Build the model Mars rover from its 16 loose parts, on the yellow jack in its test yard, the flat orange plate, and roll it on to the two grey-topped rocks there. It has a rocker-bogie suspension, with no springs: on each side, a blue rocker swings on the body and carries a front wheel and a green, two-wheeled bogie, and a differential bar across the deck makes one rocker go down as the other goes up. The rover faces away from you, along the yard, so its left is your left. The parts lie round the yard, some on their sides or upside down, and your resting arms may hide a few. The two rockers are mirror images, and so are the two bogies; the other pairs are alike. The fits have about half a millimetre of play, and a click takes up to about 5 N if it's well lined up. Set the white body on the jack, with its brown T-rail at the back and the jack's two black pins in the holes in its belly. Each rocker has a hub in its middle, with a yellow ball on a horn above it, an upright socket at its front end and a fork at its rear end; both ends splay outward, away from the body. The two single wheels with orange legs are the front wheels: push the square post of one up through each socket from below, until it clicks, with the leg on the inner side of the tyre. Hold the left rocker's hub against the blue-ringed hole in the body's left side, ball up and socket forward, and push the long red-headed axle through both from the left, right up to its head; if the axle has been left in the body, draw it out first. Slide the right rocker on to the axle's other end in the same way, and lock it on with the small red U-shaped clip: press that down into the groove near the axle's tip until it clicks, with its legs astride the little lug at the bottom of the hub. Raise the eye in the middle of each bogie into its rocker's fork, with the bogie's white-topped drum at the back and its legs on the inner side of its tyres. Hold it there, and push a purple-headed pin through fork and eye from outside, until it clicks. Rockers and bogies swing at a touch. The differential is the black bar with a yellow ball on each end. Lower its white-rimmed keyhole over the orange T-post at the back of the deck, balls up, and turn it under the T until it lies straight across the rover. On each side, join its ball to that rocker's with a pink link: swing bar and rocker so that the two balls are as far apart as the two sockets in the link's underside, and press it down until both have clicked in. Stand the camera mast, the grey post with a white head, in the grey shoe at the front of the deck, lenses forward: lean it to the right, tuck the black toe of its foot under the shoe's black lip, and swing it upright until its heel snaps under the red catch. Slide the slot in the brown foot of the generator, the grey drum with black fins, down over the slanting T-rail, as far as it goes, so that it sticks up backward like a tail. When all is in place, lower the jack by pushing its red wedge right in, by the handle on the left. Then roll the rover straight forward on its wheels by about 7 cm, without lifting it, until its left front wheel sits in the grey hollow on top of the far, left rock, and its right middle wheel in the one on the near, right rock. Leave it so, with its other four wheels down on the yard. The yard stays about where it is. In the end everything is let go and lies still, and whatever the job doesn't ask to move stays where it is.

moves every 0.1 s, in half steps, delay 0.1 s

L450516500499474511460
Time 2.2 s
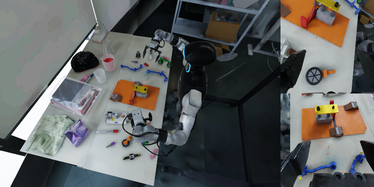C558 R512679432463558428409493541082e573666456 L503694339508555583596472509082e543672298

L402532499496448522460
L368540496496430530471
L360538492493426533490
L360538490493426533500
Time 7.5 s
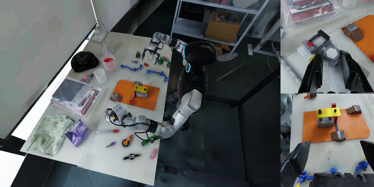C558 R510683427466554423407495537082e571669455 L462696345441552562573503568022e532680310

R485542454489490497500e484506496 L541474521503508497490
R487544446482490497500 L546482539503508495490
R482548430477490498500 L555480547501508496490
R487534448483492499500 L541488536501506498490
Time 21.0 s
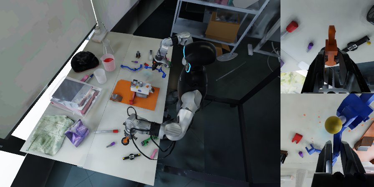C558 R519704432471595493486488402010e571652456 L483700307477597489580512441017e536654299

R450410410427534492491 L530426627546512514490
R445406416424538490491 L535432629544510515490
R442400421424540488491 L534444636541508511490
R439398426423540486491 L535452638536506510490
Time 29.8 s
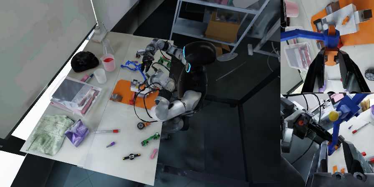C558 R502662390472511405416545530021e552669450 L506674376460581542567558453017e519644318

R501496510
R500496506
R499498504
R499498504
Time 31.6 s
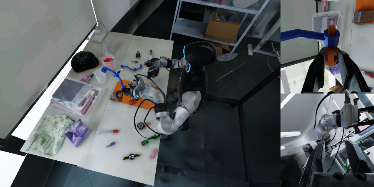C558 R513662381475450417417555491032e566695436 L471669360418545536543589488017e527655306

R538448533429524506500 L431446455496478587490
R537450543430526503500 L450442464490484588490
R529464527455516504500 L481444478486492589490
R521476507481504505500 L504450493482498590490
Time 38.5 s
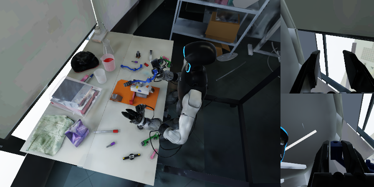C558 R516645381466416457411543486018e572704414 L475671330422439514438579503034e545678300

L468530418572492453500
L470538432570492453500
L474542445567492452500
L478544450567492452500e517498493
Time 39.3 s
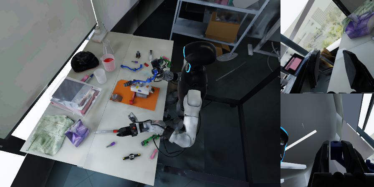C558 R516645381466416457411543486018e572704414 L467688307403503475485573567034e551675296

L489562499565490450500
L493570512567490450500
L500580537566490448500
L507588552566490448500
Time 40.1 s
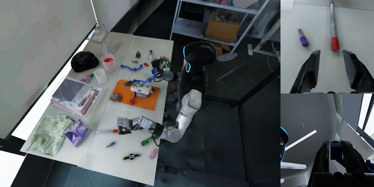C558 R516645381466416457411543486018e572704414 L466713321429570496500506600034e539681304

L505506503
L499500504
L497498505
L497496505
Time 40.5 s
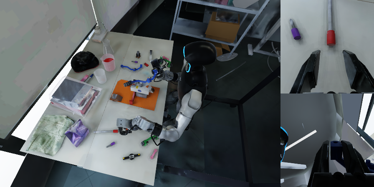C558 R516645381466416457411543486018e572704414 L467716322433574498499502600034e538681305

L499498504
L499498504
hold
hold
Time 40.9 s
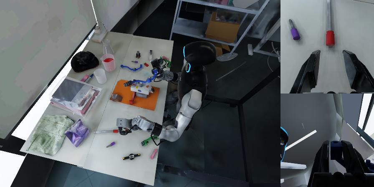C558 R516645381466416457411543486018e572704414 L467716323433574498499502600034e538681306

L484506501499500502500
L466514499499498504500
L460528493
L465538487
L474534489
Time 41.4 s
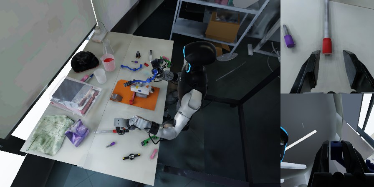C558 R516645381466416457411543486018e572704414 L462718324432573499499500600034e535681308

L480526489
L489514491
L496506493
L499502496498500501466
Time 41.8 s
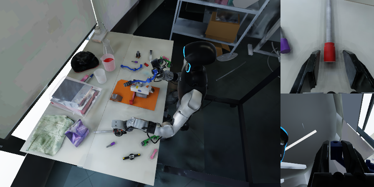C558 R516645381466416457411543486018e572704414 L459722323432573498498501600034e533682310

L499500498498500501466
L499500498498500501480
L499500498498500501483
L499500498498500501483
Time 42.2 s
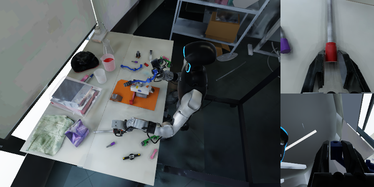C558 R516645381466416457411543486018e572704414 L459722323432573498498501600018e533682310

L499500498500500500483
L500488500
L500478500
L500450500
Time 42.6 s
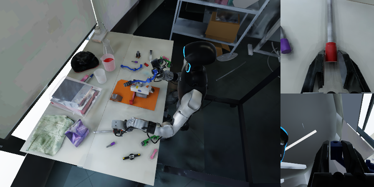C558 R516645381466416457411543486018e572704414 L459722323432573497498502600018e532681310

L498426501
L499446502
L501476504
L500494500
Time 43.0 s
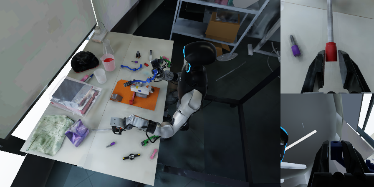C558 R516645381466416457411543486018e572704414 L459713323432573497498502600018e531678309

L500492500
L500494500
L498492499
L499496498
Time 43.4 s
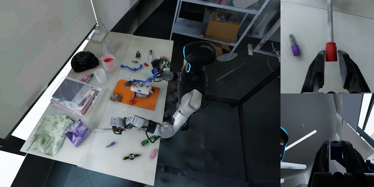C558 R516645381466416457411543486018e572704414 L459713323432573497498502600018e531678309

hold
hold
hold
hold
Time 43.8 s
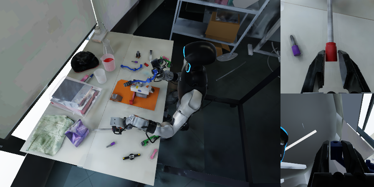C558 R516645381466416457411543486018e571704416 L459712323432573498498501600018e531678309

R494494487531494499490 L486478450480488516490
R491488476562488499490 L472454400459474532490
R490490472579482500490 L460432368442464546490
R490496478577482499490 L460426366439464549490
R486514479578484496490 L469412378436468552490
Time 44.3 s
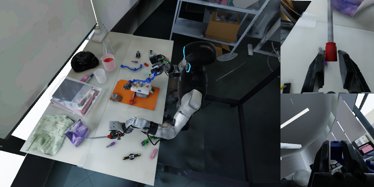C558 R515644375472439426411545496018e561697429 L453705307422556473481521596018e533677307

R481528483578486496490 L478400388432472553490
R479544483576486497490 L488386414427482552490
R477554484576486495490 L493378431425488550490
R477564484577486495490 L501380466422498549490
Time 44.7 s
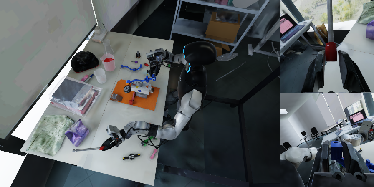C558 R513650371482484403410543509018e548679442 L449687288417514446457546578018e534677306

R475570486579486494490 L507384494422506549490
R475576486580488496490 L511394532421518545490
R472582489580490498490 L515402554420524541490
R470592490580490498490 L520428584420534533490
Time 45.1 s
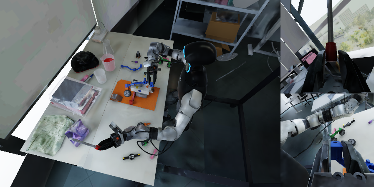C558 R512662366495533406408535517018e537662440 L450667287418466454444561556018e536676304

R470600490580490498490 L522452600423540528490
R469616492581492500490 L527486617424548519490
R465624493582494502490 L531510624427552513490
R463634496580494504490e472464387 L542544625430558501490
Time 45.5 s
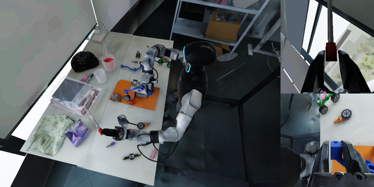C558 R510682362506575434406526521018e528652425 L454658304420440497444572540018e537674302

R461636494579494507490e486474369 L549572621433558492490
R468588503549500505490 L558598610439562482490
R471534508522506504490 L566616600440562473490
R477494508502510501490 L577630574446558463490
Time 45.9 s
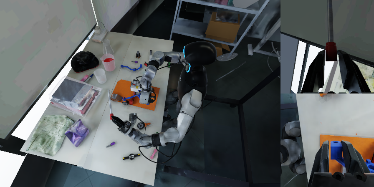C558 R507703359506595469403514521018e524649407 L463670326427451548459587526018e538672300

R488492503500506500490 L585634557451556458490
R490490503498506501490 L591638541455552452490
R492490502498506501490 L592644532455550451490
R492490500e502484499 L560594514472530466490
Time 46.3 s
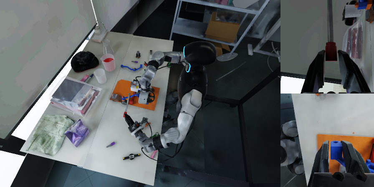C558 R506703360506595470404513523018e524648406 L479692337443486581488599508018e539670299

R493492498e502484499 L530548502485512484490
R495494495 L509518495496502493490
R497496497 L503512495
R497496497 L502512493
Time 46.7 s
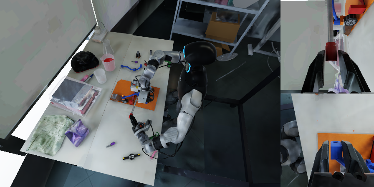C558 R506703361506595470404514525018e524647406 L484699338452499587498600500018e538670300

R498498499 L500510494
L501506498
L502504499
hold
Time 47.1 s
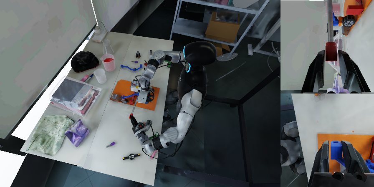C558 R506703361506595470404514525018e524647406 L485700338451500587499600500018e538670300

hold
hold
hold
R499496504 L501498502
R501494510501502498490 L502496506
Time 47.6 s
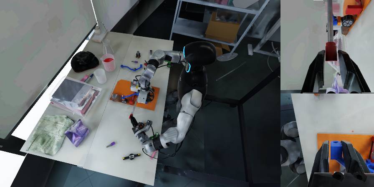C558 R506702361506595470404514525018e524647407 L485701338451500587499600499018e538670300

R502494514 L503492510
R504496515503502495490 L501490512
R505498509 L501488512
R504500505 L501488512
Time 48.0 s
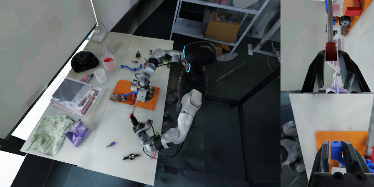C558 R505701363505595470405514527018e525646408 L485700339451501587500600499018e539669299

L501488512
Re502488499 L500488515
Re502488499 L499490511
L499490504
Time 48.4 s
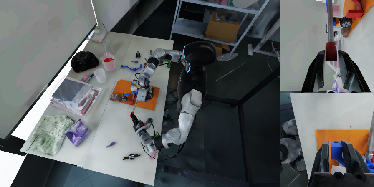C558 R505701364506595471405514527018e525645408 L486699341451501587500600499018e541669298

L498494501
L498494501
L499494502
L499494502
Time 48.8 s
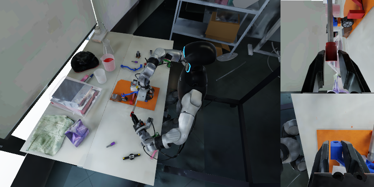C558 R505701364507595471405515526018e525644408 L486699341451501587500600499018e541668298

L499496502
hold
hold
hold
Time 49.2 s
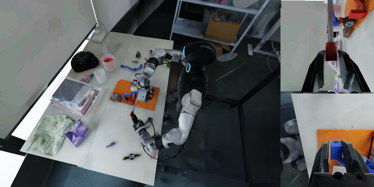C558 R506702364507595471405515526018e525644408 L486699341451500587499600499018e541668298

hold
L501500504
L503500510
L504500513
L503498512
L503498510
L503498510
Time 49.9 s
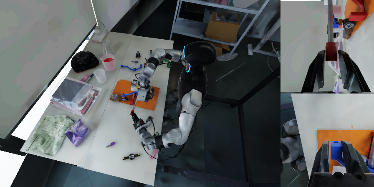C558 R506701363507595471405515526018e525644408 L486699343451500587499600499018e541668297

L503498510
L503500510
L503500512
L503500512
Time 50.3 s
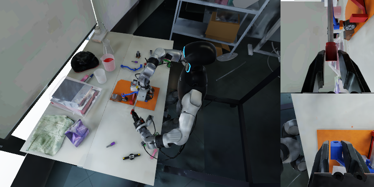C558 R506701364507595471405515526018e525644408 L486698345451500587499600500018e542668297

L503500512
L503500510
L503500510
L503500510
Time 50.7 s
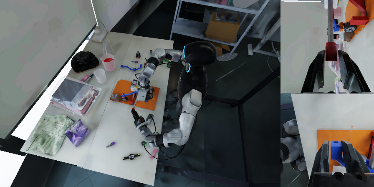C558 R506701364507595471405515526018e525644408 L487698347451500587499600500018e542668297

L503500510
L505500509
L505500509
L503500510
